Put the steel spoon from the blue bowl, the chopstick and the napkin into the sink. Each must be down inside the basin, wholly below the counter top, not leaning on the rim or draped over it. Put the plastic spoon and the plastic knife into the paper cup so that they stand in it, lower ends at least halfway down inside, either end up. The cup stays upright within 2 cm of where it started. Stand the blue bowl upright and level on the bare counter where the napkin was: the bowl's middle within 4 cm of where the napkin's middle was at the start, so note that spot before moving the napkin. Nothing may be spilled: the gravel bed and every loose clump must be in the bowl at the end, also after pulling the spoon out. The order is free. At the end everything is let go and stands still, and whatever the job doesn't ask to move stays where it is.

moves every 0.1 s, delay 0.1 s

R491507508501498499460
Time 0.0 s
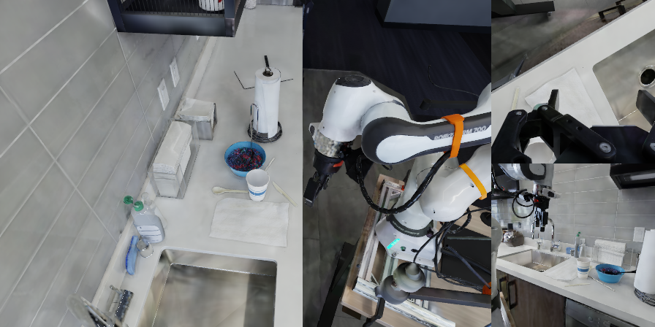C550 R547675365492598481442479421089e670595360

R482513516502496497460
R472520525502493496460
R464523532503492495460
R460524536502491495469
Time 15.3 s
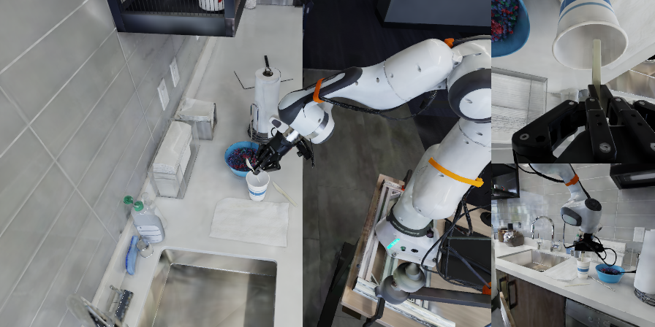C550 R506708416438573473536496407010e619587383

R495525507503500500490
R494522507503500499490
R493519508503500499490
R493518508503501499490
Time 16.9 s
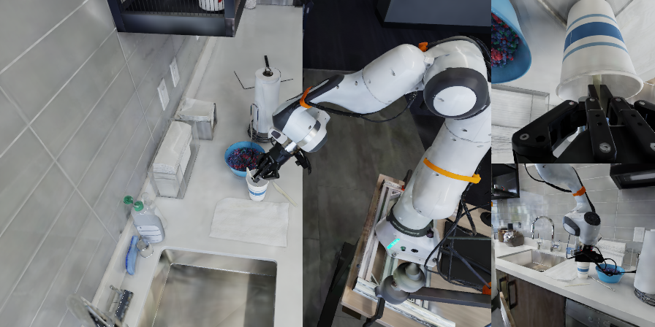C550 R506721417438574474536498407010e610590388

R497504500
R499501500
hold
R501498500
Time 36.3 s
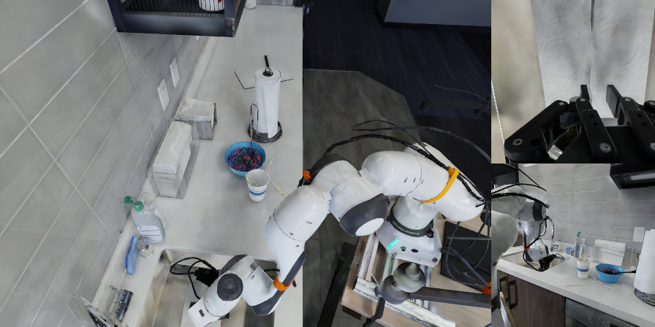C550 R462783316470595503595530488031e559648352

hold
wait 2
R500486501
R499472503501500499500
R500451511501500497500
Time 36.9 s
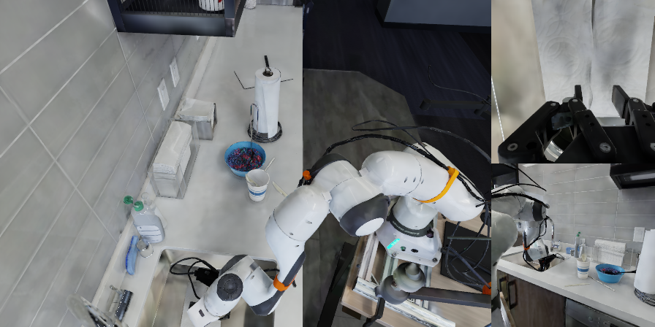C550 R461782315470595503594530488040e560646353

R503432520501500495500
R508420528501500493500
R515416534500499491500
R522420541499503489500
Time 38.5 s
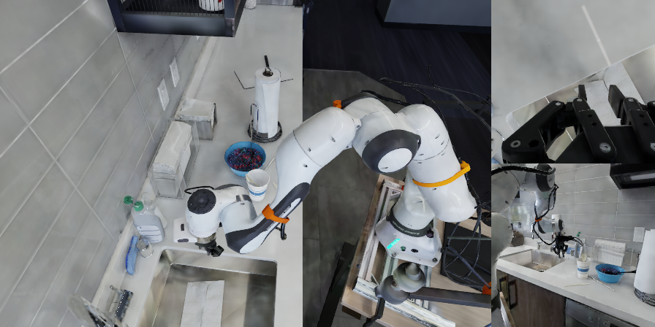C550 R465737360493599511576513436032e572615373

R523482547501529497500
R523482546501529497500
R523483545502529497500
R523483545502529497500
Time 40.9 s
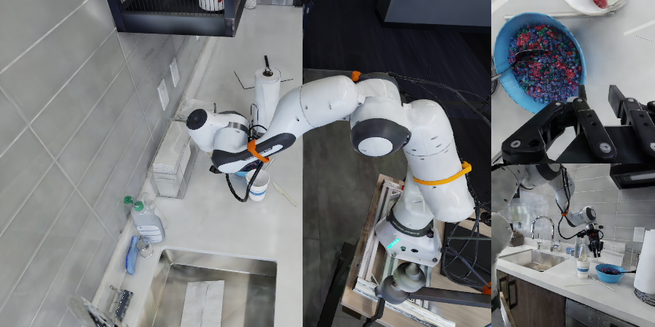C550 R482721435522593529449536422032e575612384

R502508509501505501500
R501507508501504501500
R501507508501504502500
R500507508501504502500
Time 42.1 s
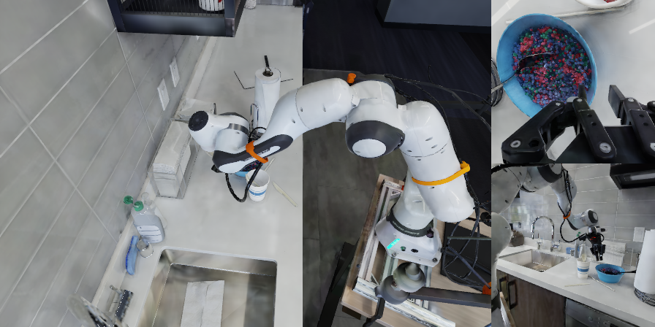C550 R484725439523593529444538426032e573614385

hold
hold
hold
hold
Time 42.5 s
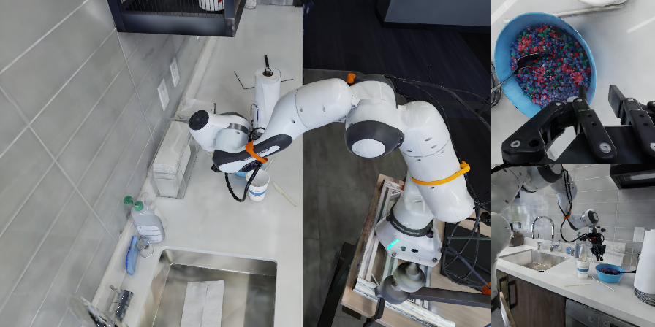C550 R484725439523593529444537426032e573615385

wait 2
R502505501
R505511503501499500500
R506518505
R508521506
R508520506
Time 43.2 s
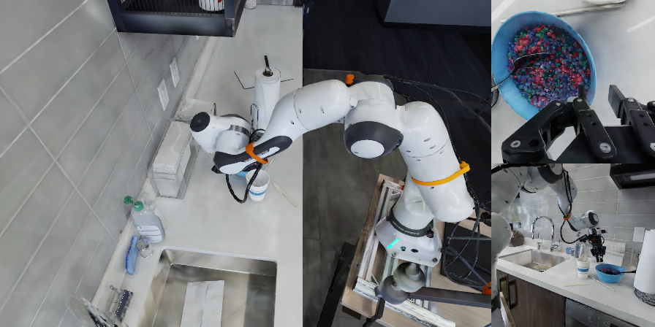C550 R484729440523593529444537426032e572615385

R507514505
R505510504
R505508504
R504508504
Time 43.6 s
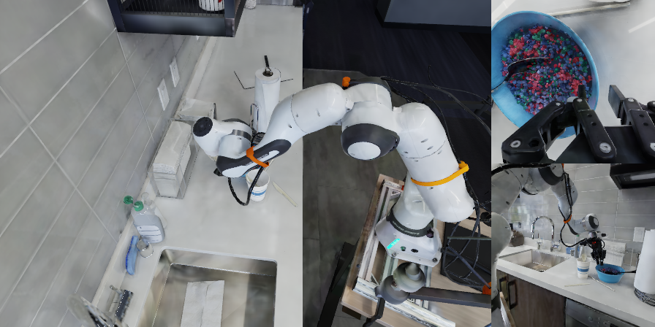C550 R486733441523593529444537426032e571617385

R505508505
R505509505
R505509504
R504506503
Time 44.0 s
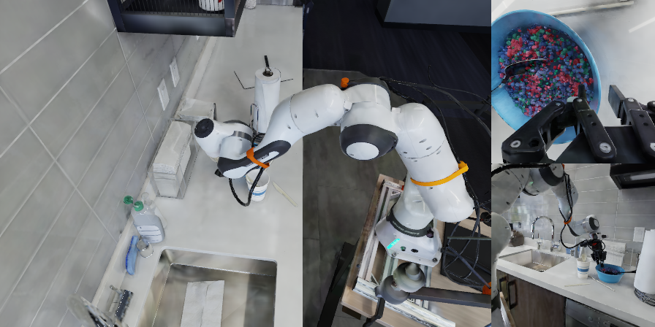C550 R486736442523593529444537426032e571617386

R503504502
R502501502
R502500502
R502500502
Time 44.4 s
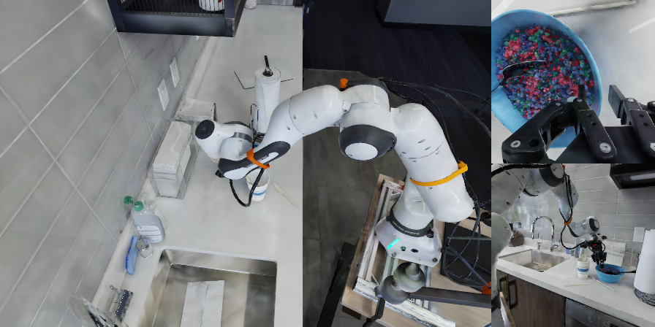C550 R487737443523593529444537426032e571618386

R502500502
R502500501
R502500501
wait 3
R501498499
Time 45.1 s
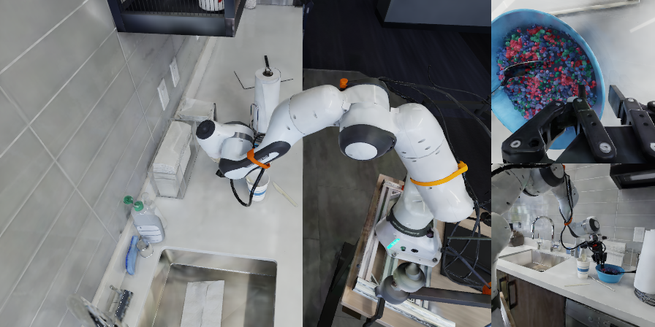C550 R487737443523593530444538426032e571618386

R500498499
R500498498
R501498499
R501498499
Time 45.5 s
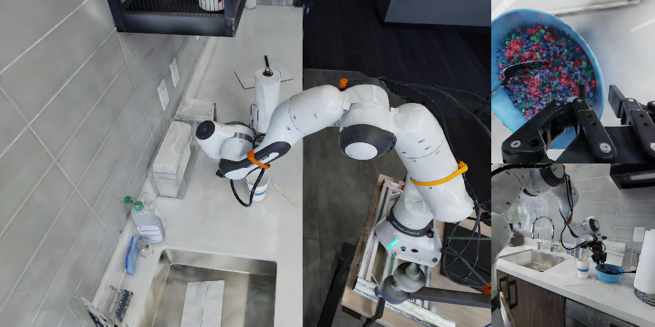C550 R487737443523593530444538426032e571618386

R501498500
R501498499
hold
hold
hold
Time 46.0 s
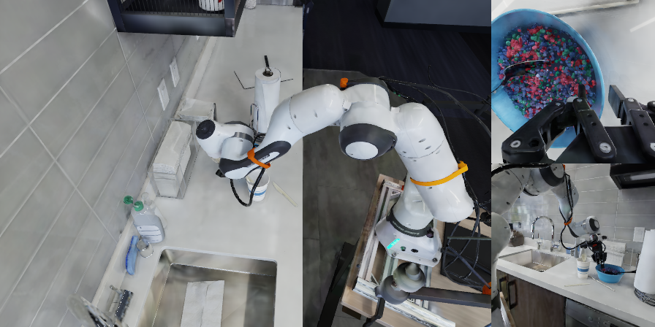C550 R487737443523593530444537426032e571617386

R501500500500500500468
R500500500500500500468
R500500500500500500470
R500500500500500500480
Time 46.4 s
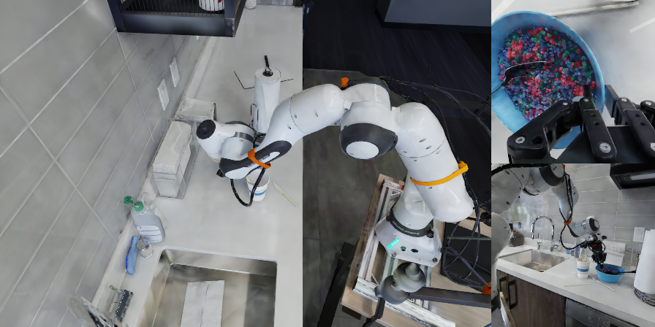C550 R487737443523593530444537426011e571617386

R500500500500500500489
hold
hold
hold
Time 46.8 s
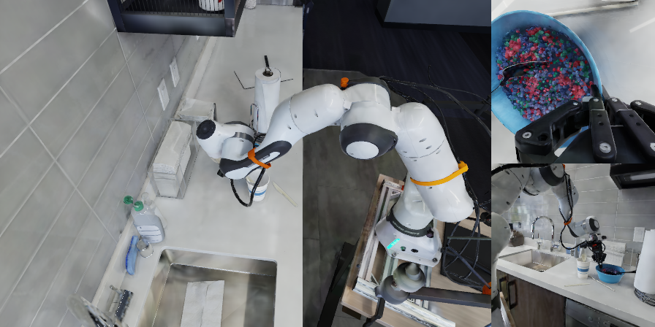C550 R487736442522593530444537426004e571617386

R500494501
R500488501
R493479496500497500496
R487470492500495500496
R475471483500489500496
R466473478501484499496
R468477481502485498496
R467482478502484498496
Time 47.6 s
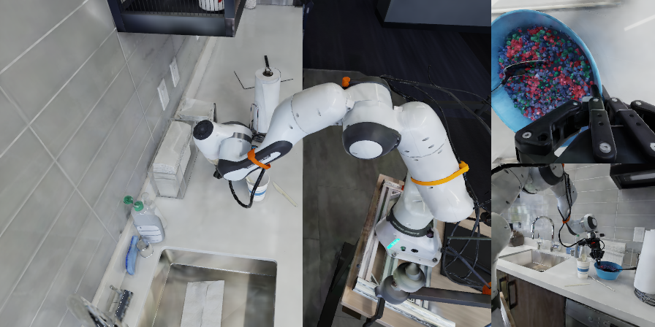C550 R480733436517594530451535420004e572616385

R467486476502482497496
R472488482502485497496
R472490477503484497496
R473491473503483498496
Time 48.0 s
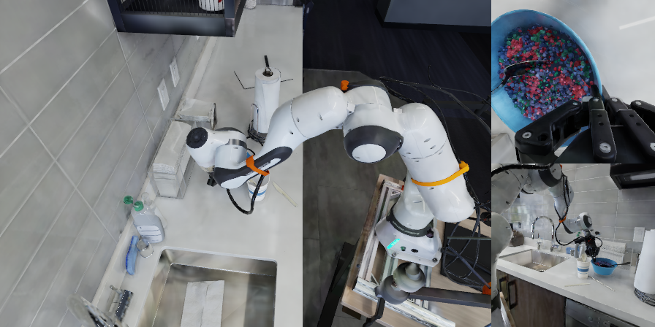C550 R474731427513594532462535414004e571617382

R476491477503485498496
R477490472503484499496
R478490469503483499496
R481490475503485500496
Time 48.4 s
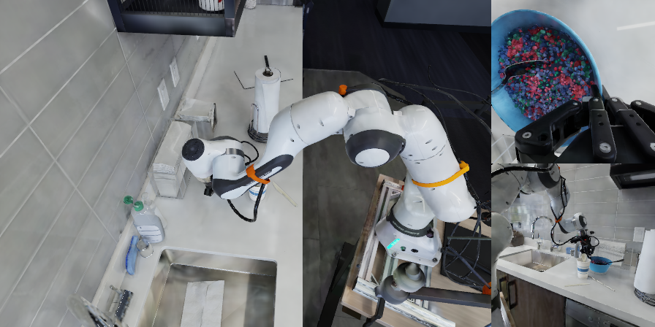C550 R470732417510594534475535410004e571617379

R486490470503484500496
R490490467502483500496
R494490473502486500496
R500487469502485500496
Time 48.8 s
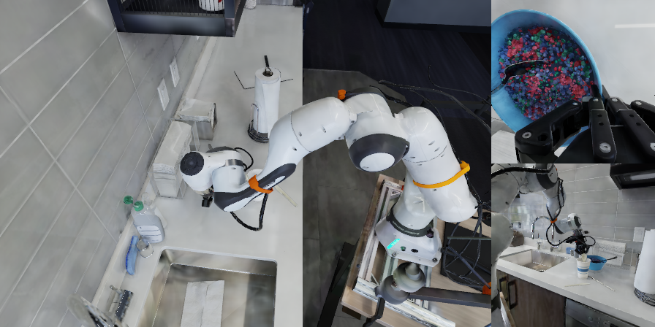C550 R467733406505593535487536408004e571617376

R504485466502484500496
R505483473502486500496
R510482469502485500496
R514482468502484500496
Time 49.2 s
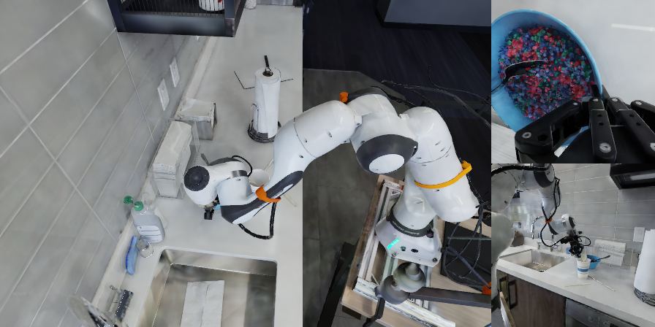C550 R468733395501593536498536407004e573614373

R513483475502486500496
R517483473502486500496
R521483472502485500496
R517483478502487500496
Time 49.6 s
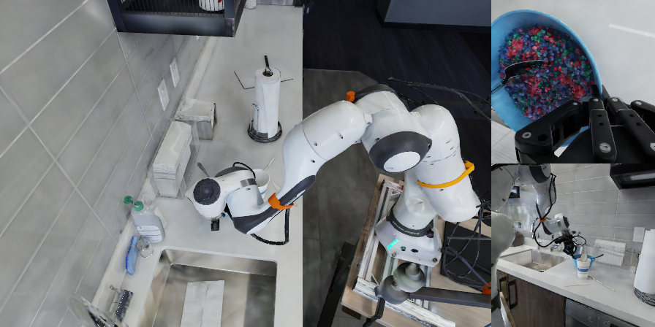C550 R473733385497593536509536407004e577610370

R522483477501486501496
R526482476501485501496
R522482482501486501496
R528482483502486501496
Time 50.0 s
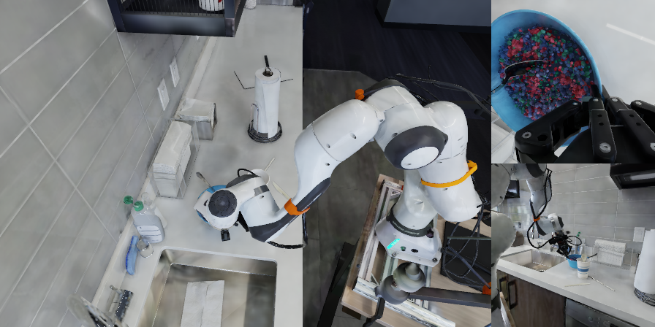C550 R481734376493593535521536409004e582605369

R532482485502485501496
R527482489501487501496
R532482492501487501496
R535482494501486501496
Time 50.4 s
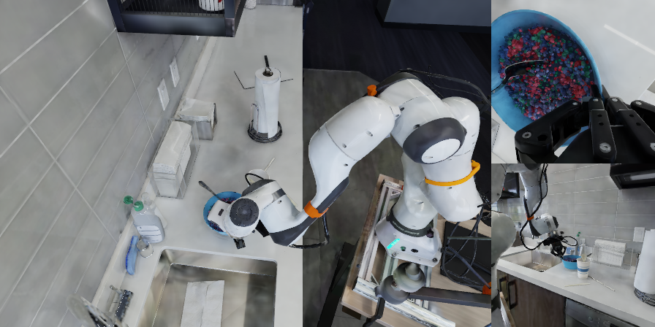C550 R491734370489593534531536412004e589600369

R528481498501487502496
R532481499501487502496
R531481500501488502496
R528481501501488502496
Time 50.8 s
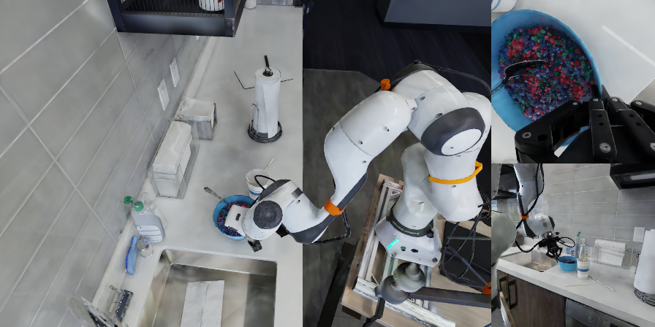C550 R502734368485593533541536416004e595596370

R523486502501490502496
R515489503501492502496
R508491505501494503496
R503492505501495503496
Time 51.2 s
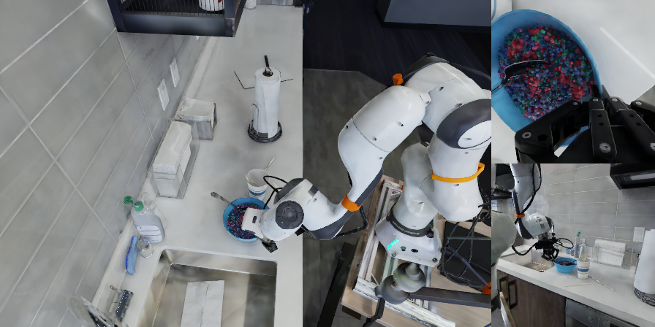C550 R511735367483593531549536420004e601593371

R498492506501497503496
R495493507
R493495507
R492498507
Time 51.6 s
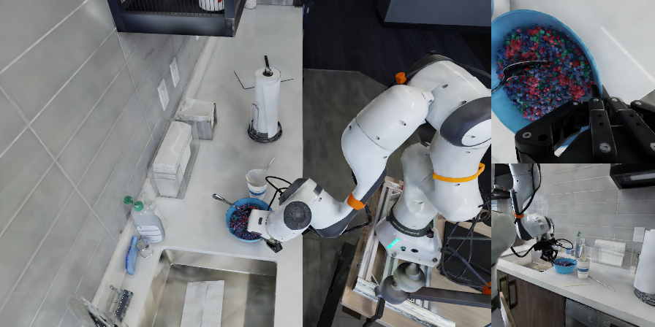C550 R513736367481593531551536422004e602592371

R492500508
R491502508
R490501508
R490501508
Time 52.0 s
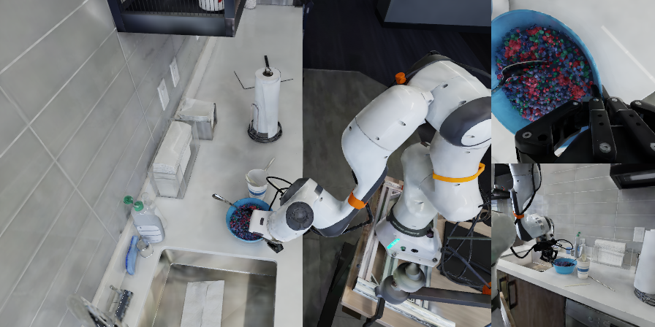C550 R513737367480593531552537423004e602592371

R490501508
R490501508
R490501508
R490501508
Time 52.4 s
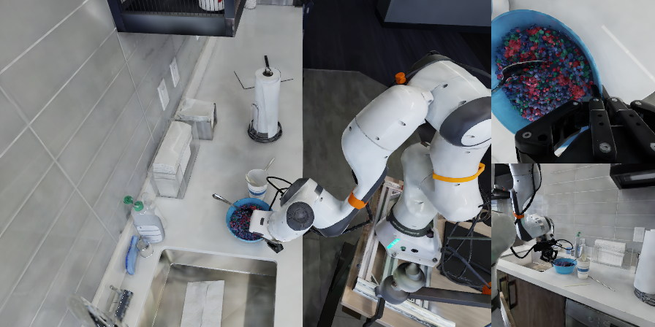C550 R513736367480593531551537422004e602592371

R491501507
R492501505
R493501502
R493501501
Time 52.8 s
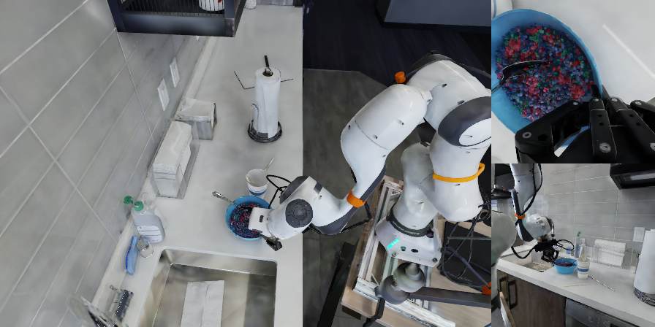C550 R512737369480593531550537422004e602593371

R494501500
R495501500
R496501499
R498501499
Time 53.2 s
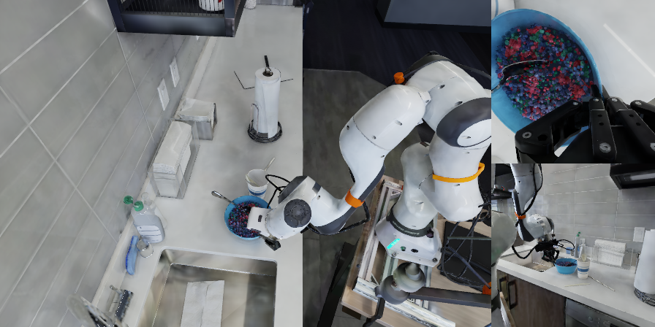C550 R511737369479593531550537422004e601593371

hold
hold
hold
hold
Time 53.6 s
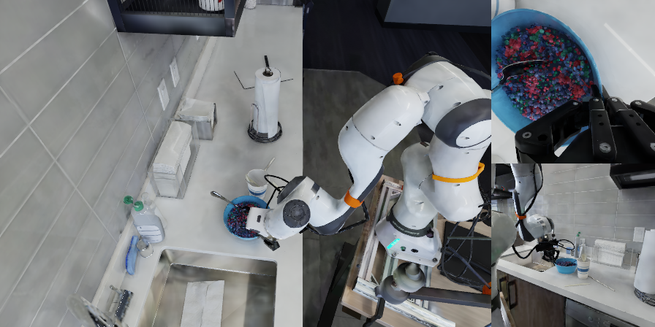C550 R510737369479593531550538422004e600593371

R501500500500500499529
R501500500500500499529
R501500500500500499527
R502500500500500499518
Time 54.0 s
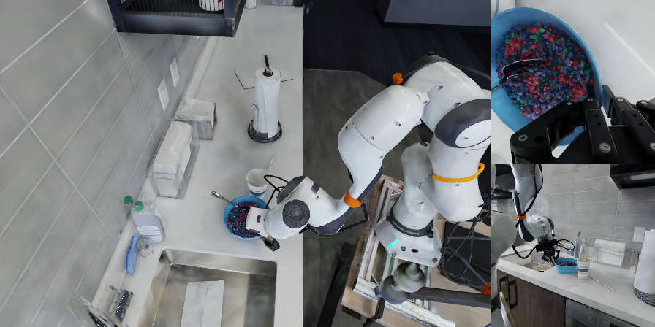C550 R510737369479593531550538422023e600593371

R503499500500500499509
R503499500
R503498500
R502498500
R502498500
R502498499
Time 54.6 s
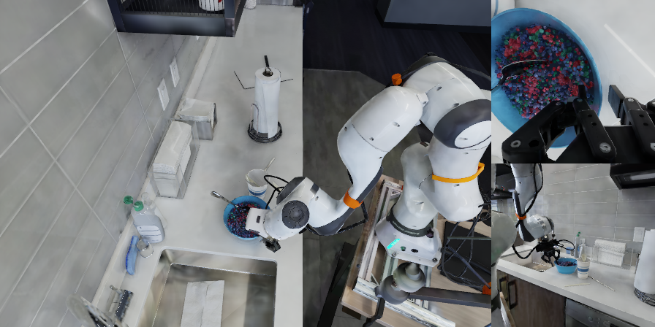C550 R510737369480593532550538422032e600593371

R502498499
R501498500
R501498500
R501498501
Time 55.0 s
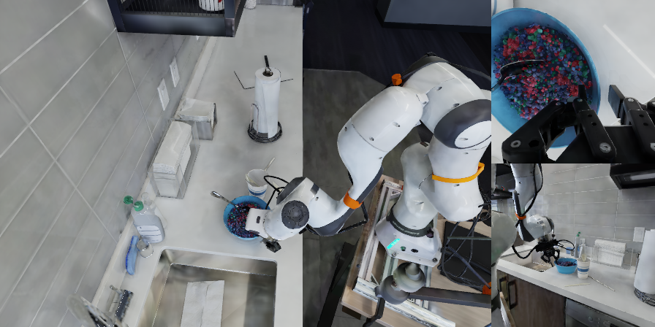C550 R510737369480593531550537422032e600593371

R501498501
R501498501
hold
hold
hold
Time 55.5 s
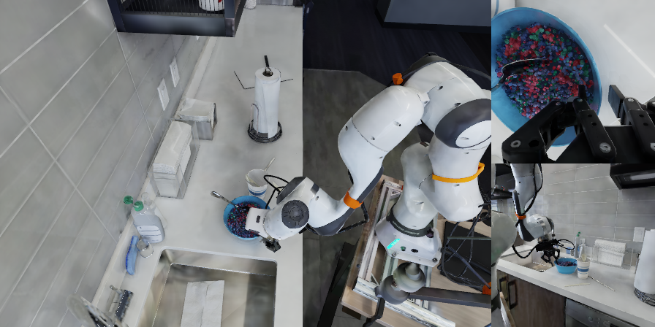C550 R510736369480593532550537422032e600593371

R502501500
R502501500
hold
hold
hold
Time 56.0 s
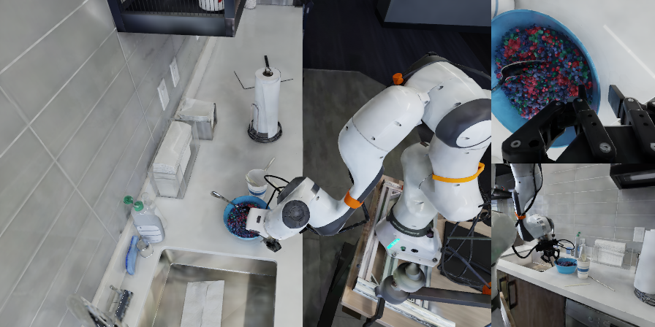C550 R511736369480593531550537422032e602593371

hold
R501492497
R503483495
R508472496499504502500
R513463498499507503500
R518469510497514505500
R522479520496519507500
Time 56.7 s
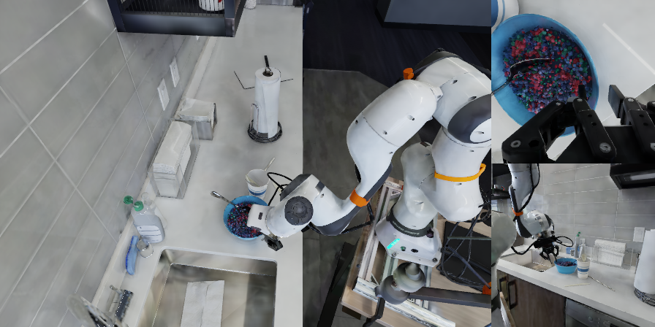C550 R512729368480593531545537419032e608590373

R524491528494524509500
R525498532494527509500
R522501532494527511500
R519501531493526512500
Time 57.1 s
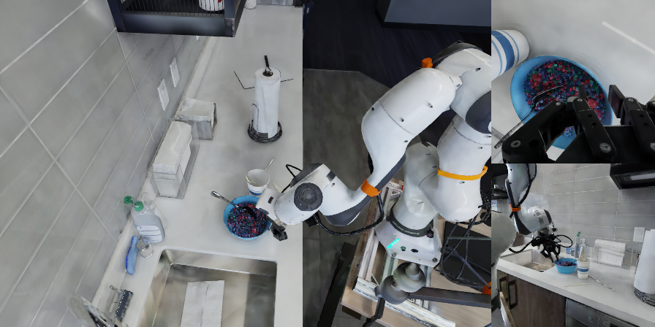C550 R520726377482593532521536409032e616588376

R517501530493526513500
R517501529492526513500
R516500529492526513500
R516500528492526512500
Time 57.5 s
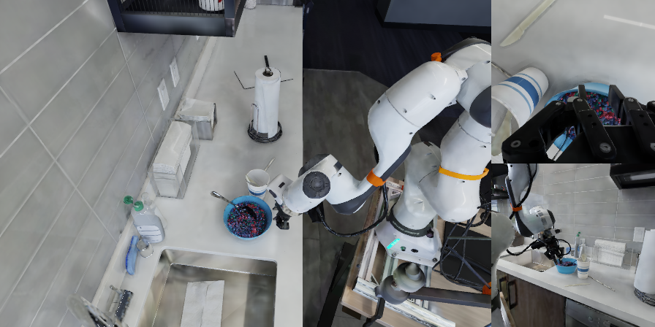C550 R526727387481593532493531405032e621587378

R516500529492526512500
R516500529492526512500
R516500529492526513500
R517500529492527513500
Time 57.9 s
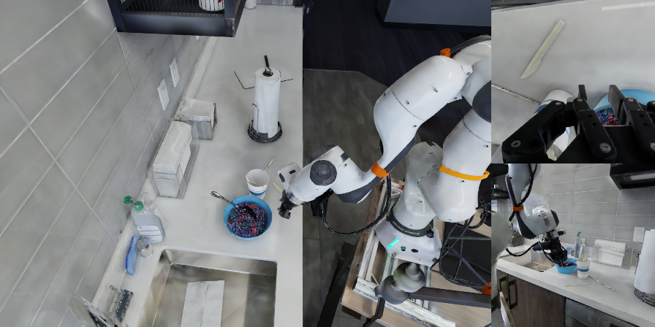C550 R532727396481593532466524409032e625586380

R517500528492527513500
R517500528492526512500
R516501528492526512500
R515501527492525512500
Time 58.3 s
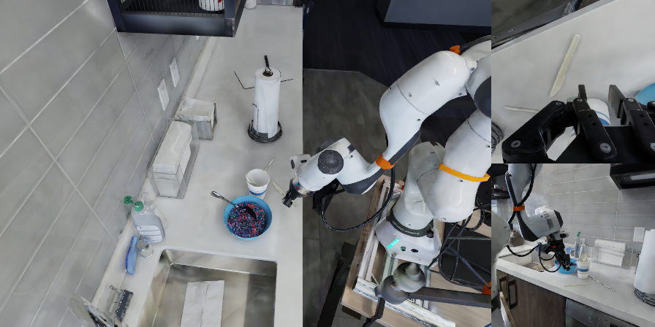C550 R538728405480593531440514421032e629586381

R510501520494519510500
R507506514495514508500
R503510508496510506500
R501513506496508505500
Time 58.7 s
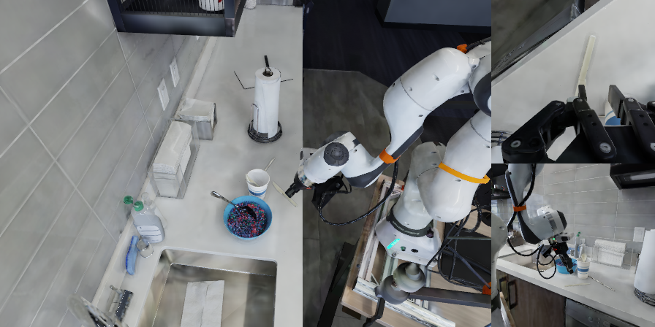C550 R542728411479593532427507432032e630586382

R500515505496506504500
R499516505496505504500
R498517505496505503500
R497516505497505503500
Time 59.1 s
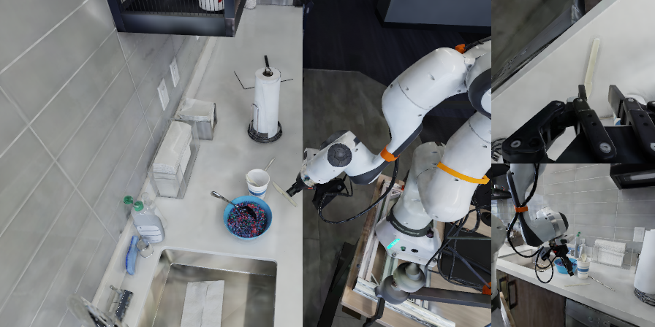C550 R544731412478592532423504436032e628586383

R496515506497504503500
R494514505497503502500
R493512504497502502500
R493509503497502501500
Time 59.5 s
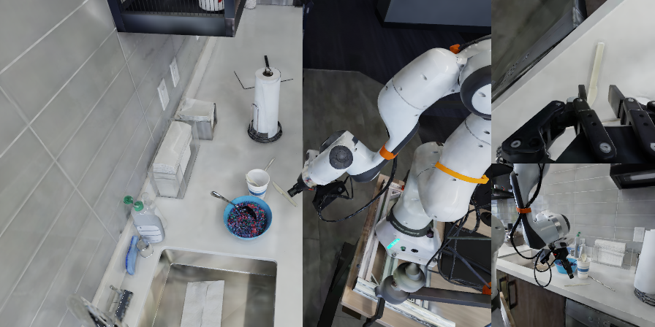C550 R544733413478592532421503438032e626586384

R493508503497501502500
R493506502497501502500
R493506502497501501500
R494506502
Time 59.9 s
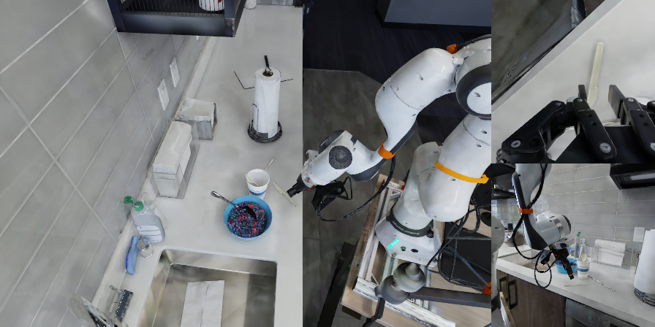C550 R544734414478592531421501439032e624586384

R496505501
R497503500
hold
hold
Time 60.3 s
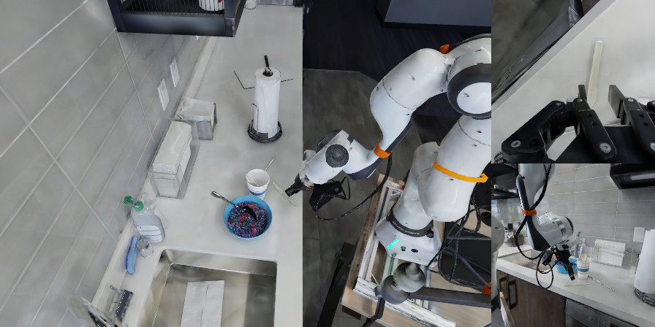C550 R542736414478593530421501439032e621587385

R500498499
R501498499
R501498499
R501498499
R501498499
R501498499
R501498499
R501498499
R501498500
R501498500
R502499500
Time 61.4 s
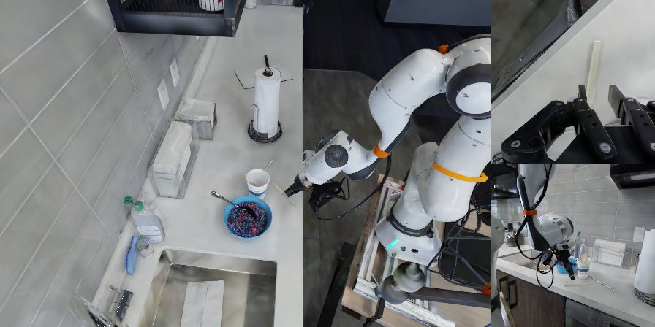C550 R542735414478593530421500439032e621587385

R502499500
R502500500
R502500500
hold
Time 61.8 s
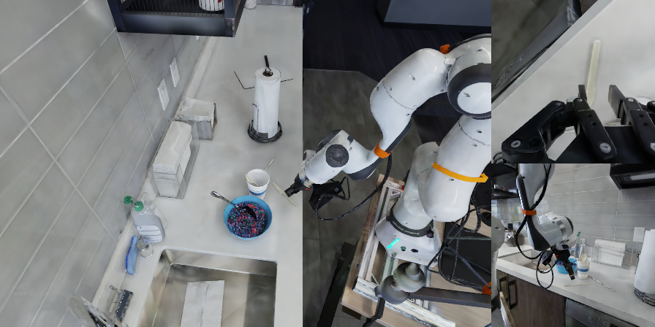C550 R542735414477593529421500439032e622587385

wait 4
R500502501
R500505501
R500508502
R500510502501501500500
R500512502
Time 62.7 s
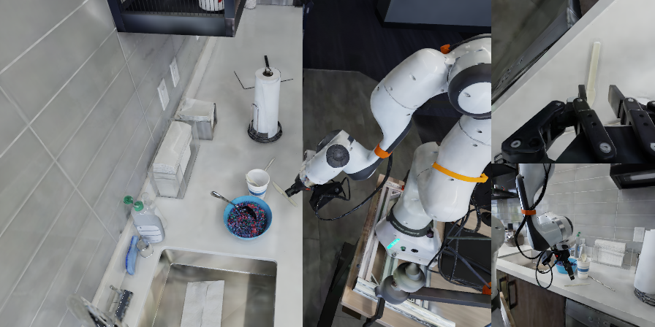C550 R543735413477593530420500440032e621587385

R499514503
R497515503
R496514504
R495515504
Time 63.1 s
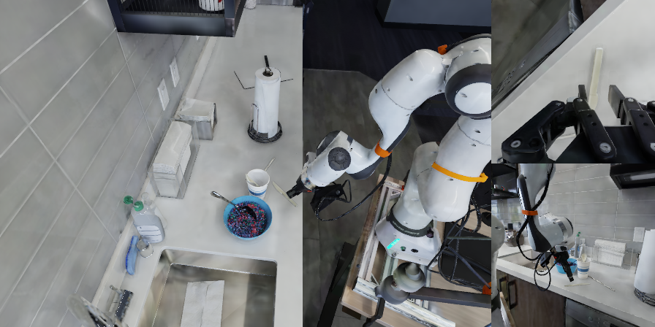C550 R544737413478593530419500441032e620587386

R494516504
R494516503
R494516503
R494517502
